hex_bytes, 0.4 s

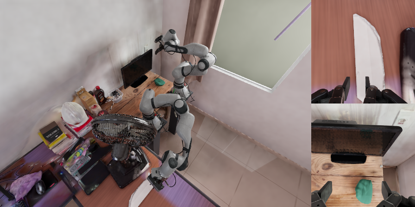R 26 1026 1591, -40 86 32, 61 -1 79, 89. L -22 1344 252, -40 89 -22, -69 -13 72, 31. Camera 1477, 0 78 63, 100 0 0

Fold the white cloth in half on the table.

done
